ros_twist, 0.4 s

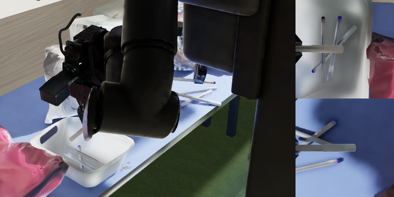R 157 -206 68, 9 12 -99, 67 -74 -3, 7. L 187 222 123, 10 -8 -99, 99 9 10, 8. Camera -499 881 724, 53 -68 -50, -79 -62 0

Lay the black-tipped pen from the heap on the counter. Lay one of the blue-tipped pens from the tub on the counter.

right_twist: {linear: {x: -0.003, y: 0.027, z: -0.009}, angular: {x: 0.07, y: 0.17, z: -1.07}}
right_gripper: {position: 0.000}
left_twist: {linear: {x: 0.000, y: 0.000, z: 0.000}, angular: {x: 0.00, y: 0.00, z: 0.00}}
left_gripper: {position: 0.000}
